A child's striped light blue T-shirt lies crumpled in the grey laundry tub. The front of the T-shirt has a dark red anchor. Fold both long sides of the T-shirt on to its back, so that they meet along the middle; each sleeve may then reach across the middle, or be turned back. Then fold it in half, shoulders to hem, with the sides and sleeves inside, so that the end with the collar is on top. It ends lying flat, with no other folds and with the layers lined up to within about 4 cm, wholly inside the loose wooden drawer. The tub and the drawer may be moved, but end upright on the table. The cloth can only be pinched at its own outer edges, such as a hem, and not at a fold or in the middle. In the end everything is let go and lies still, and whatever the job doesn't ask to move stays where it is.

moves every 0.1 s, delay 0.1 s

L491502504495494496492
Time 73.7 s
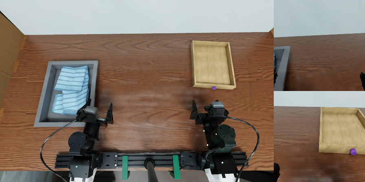C570 R575662300504523597600490498090 L460654297519508598598499481090

L482504508491489492492
L474503511487484489488
L469492511489481488492
L468482512492480487489
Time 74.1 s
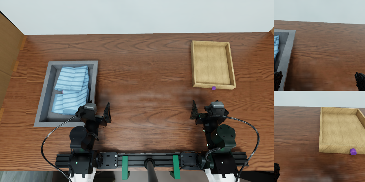C570 R575662300504523597600490498090 L456661299511523597599491491077

L468483513492479487492
L468486514491479487488
L468487514491479487491
L467488514491479487488
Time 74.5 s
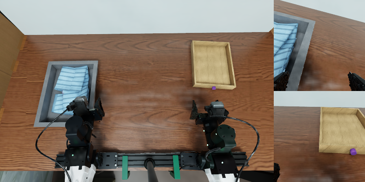C570 R575662300504523597600490498090 L447661302495538592597480513061

L468487515492479488492
L468487516492480488488
L468487516492480488492
L467487517492479488490
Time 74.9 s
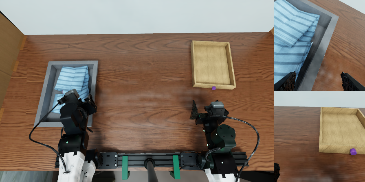C570 R575662300504523597600490498090 L438663305483554582589472537046

L468487517492479489493
L467487518492479489495
L466488518492479489500
L466486520493479490500
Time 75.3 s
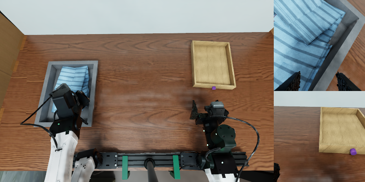C570 R575662300504523597600490498090 L429665309476572566575471559037

L466488520493479490500
L466490519492479491500
L465491519492479491500
L464491520492479491500
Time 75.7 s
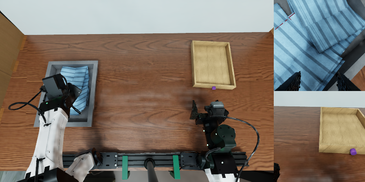C570 R575662300504523597600490498090 L420666313474584548558474577037

L464491521492479491500
L464493521492479492500
L464494521491479492500
L465495519492480493500
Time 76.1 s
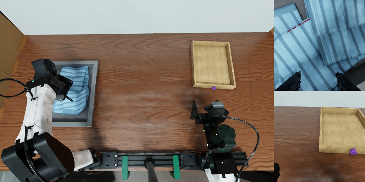C570 R575662300504523597600490498090 L411667317478594528538482591037

L468495518494482494500
L472495515495485496500
L480494512499489498500
L482496511499491499500
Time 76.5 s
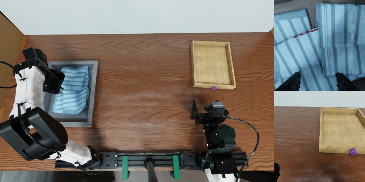C570 R575662300504523597600490498090 L404667321483598513522491597037

L484496509498492499500
L483497511498492499500
L483498509498492499500
L483497509499492499500
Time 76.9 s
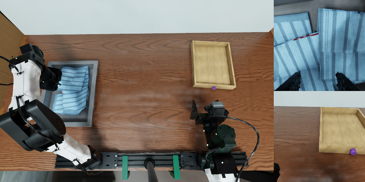C570 R575662300504523597600490498090 L401667323485599507515495599037

L483498508499492499500
L485498508499493499500
L488498507500495499500
L490498506501496500500
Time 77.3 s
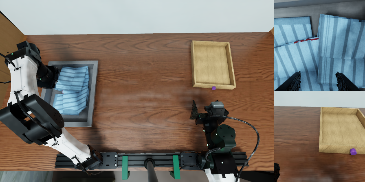C570 R575662300504523597600490498090 L398668324487599503510498600037

L492497505502497501500
L493497504
L494498504
L494498503
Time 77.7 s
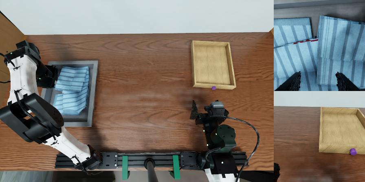C570 R575662300504523597600490498090 L397668324487599503508498600037

L495498503
L496499502
L498500502
hold
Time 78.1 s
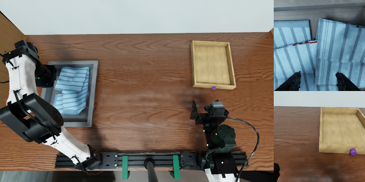C570 R575662300504523597600490498090 L396667325487599504507497600037

hold
hold
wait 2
L512510500498502493500
L524520500496503485500
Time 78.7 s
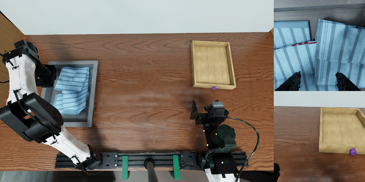C570 R575662300504523597600490498090 L396667325487599504506497600037

L525521500497503485500
L529524503498503483500
L535524503498504480500
L532523501497504482500
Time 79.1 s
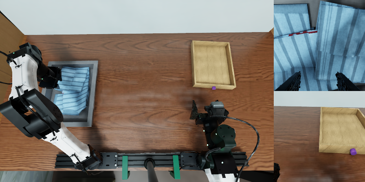C570 R575662300504523597600490498090 L401673325501600500507500600037

L529527501498504485500
L524525500500504489500
L524526497499504490500
L521524498499504492500
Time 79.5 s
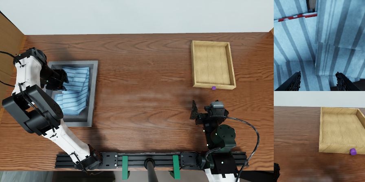C570 R575662300504523597600490498090 L407680325514599498507501600037

L518522497499504494500
L515520497499504496500
L512518496499503496500
L511514497499503497500
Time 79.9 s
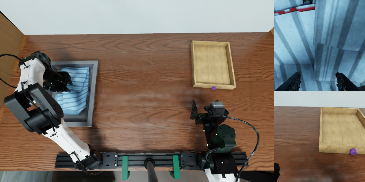C570 R575662300504523597600490498090 L409685325518598498508501600037

L511514496499503497500
L511515496499503497500
L511516496499503497500
L511516496499503497500
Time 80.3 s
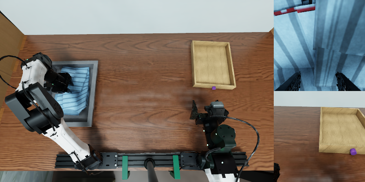C570 R575662300504523597600490498090 L410687324518598498508501600037

L510513496499503498500
L510510496499503498500
L510508496499503498500
L510508497499503498500
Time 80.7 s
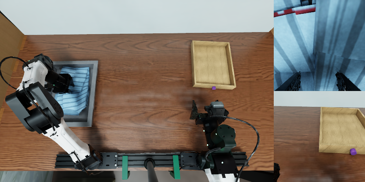C570 R575662300504523597600490498090 L410689324519598498508501600037

L510507497499503498500
L508505498499503498500
L505503499
L502502499
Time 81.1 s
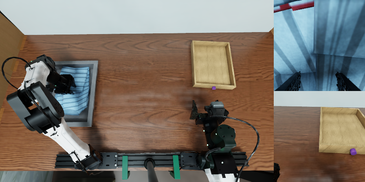C570 R575662300504523597600490498090 L412691324520598496510502599037

L501502499
hold
hold
hold
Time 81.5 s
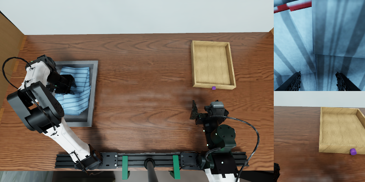C570 R575662300504523597600490498090 L412691323520598496511502599037

L501503499
L501506498
L501508498
L501507497
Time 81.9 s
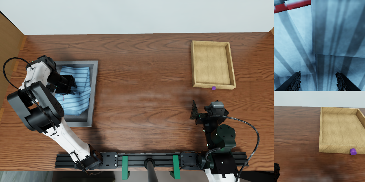C570 R575662300504523597600490498090 L413692324521598497511501599037

L500506496
L500505495
L499505495
L499504496
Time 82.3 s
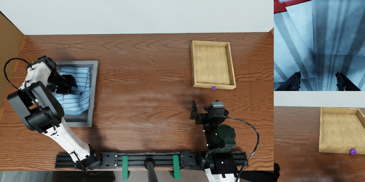C570 R575662300504523597600490498090 L413692324522598498511500599037

L499504495
L499504495
L499504496
L499504496
L497499499498500501490
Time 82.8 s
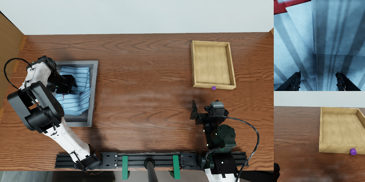C570 R575662300504523597600490498090 L413692324522598498511500599037

L496493502498500501490
L495493503499500502469
L495494504500500502473
L495496503500500502490
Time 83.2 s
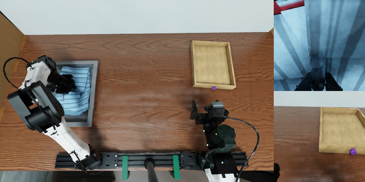C570 R575662300504523597600490498090 L413692324523597497511500599012

L495496503500500503490
L495495503500500503490
L495495503
L496496502
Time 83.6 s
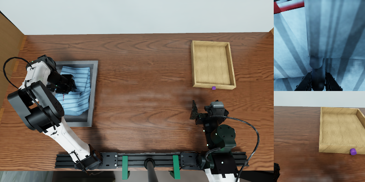C570 R575662300504523597600490498090 L413691324522598497511501599011

L497497502
L498498501
L498498501
L499498501
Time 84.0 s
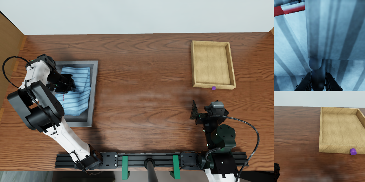C570 R575662300504523597600490498090 L412691325520598497511501599012

hold
hold
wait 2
L500485500
L500470500
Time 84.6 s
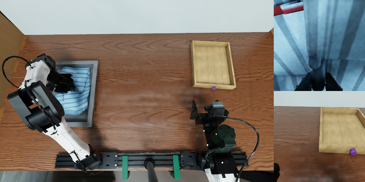C570 R575662300504523597600490498090 L412690324520598496511502599012

L499460503
L498454505503499501490
L500445505507497504490
L502437506511495507490
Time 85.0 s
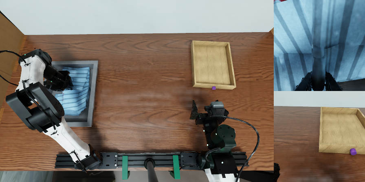C570 R575662300504523597600490498090 L412680324522597493511505599012

L507426504515491510490
L509418504518489512490
L511416502519487512490
L511418501520486511490
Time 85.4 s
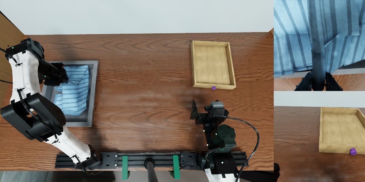C570 R575662300504523597600490498090 L415660325513599507504493600012

L511421500520486509490
L511422498520486507490
L510422498521487505490
L511421497522488504490
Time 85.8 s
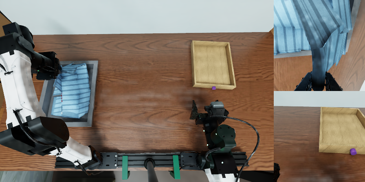C570 R575662300504523597600490498090 L419636326502596527494474596012

L512421498523489503490
L514422499524490502490
L516425502525492501490
L518428503525493500490
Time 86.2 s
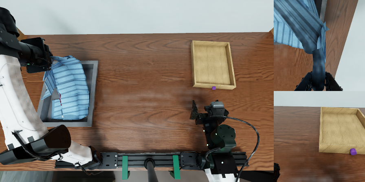C570 R575662300504523597600490498090 L422613328495588548486452586012

L519434504526494499490
L518440505526495499490
L518440508527496498490
L520438509527497498490
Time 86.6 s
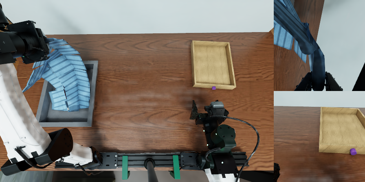C570 R575662300504523597600490498090 L428594333492572569482431570012

L521438509527497497490
L520440508527498496490
L519439506527499496490
L520439505527499495490
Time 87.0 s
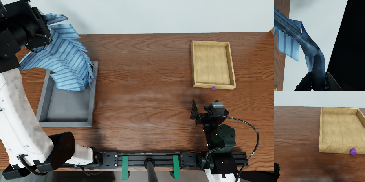C570 R575662300504523597600490498090 L435578340493550586480415548012

L521442507526500495490
L521443508526501494490
L526448514525502493490
L532453520523503492490
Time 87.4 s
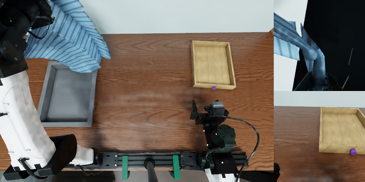C570 R575662300504523597600490498090 L442559346496522597476405521012

L533473526516503492490
L530490531510502493490
L527497531508501494490
L517495519507500496490
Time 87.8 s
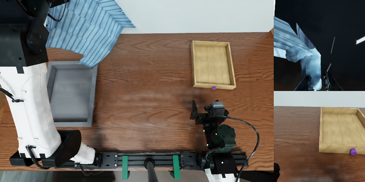C570 R575662300504523597600490498090 L454551356502504600470405505012

L516498516505500496490
L519503519504500497490
L526509527503501496490
L519510523502501497490
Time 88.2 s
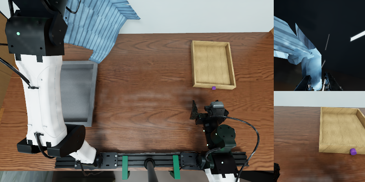C570 R575662300504523597600490498090 L462551363504499600466406500012

L518509522504501497490
L519501519508501497490
L525505521507502497490
L521514521503502498490
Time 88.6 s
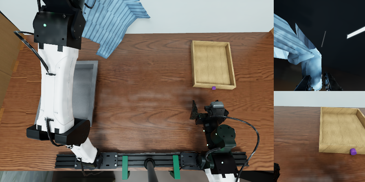C570 R575662300504523597600490498090 L469553371506492600463407495012

L517519523503502499490
L514514519504501499490
L513510515505501499490
L512508512504501499490
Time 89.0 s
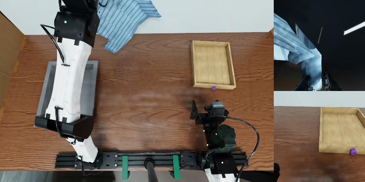C570 R575662300504523597600490498090 L476557378508487599461408491012

L510509511503501499490
L508508509503501499490
L507508508
L507507508502501499490
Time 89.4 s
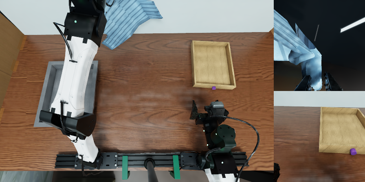C570 R575662300504523597600490498090 L479558381509483598460409488012

L507506508
L507506507503501500490
L505503505503501500490
L503501501
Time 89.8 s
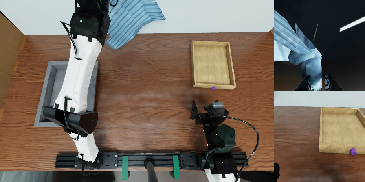C570 R575662300504523597600490498090 L481560383509481598459410487012

L502502501
L502502501
L502502501
L502502501
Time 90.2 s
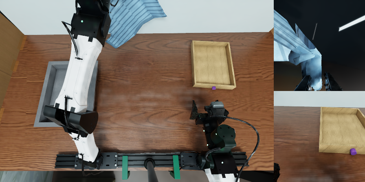C570 R575662300504523597600490498090 L481560383509480598459410486012

L502503501
hold
hold
L499498499
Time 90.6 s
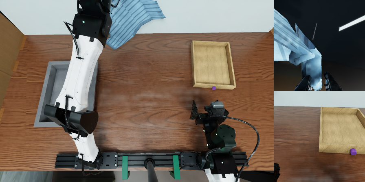C570 R575662300504523597600490498090 L481561384509480598459410486012

L499498499
L499498499
L499498499
L499498499
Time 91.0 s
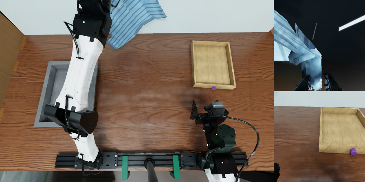C570 R575662300504523597600490498090 L481561384509480598459410486012

L500498499
L500498499
L499498499
L500498499
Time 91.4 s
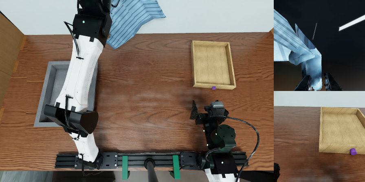C570 R575662300504523597600490498090 L481561384509480598459410486012

L500498499
L500498499
L500498499
L499498499
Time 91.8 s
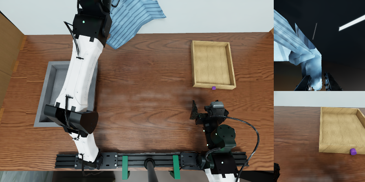C570 R575662300504523597600490498090 L481561384509480598459410486012

L500498499
L500498499
L500498499
L499498499
L500498499
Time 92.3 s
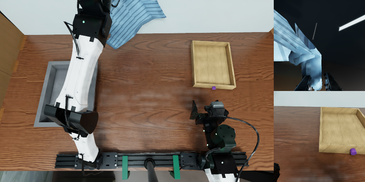C570 R575662300504523597600490498090 L481561384509480598459410486012

hold
L499498499
L500498499
L500498499
L500498499
hold
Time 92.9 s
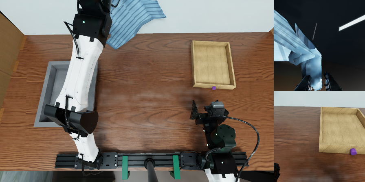C570 R575662300504523597600490498090 L481561384509480598459410486012

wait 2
L502503492493503500490
L504508485486506500490
L508508473490506499490
L510499460500504496490
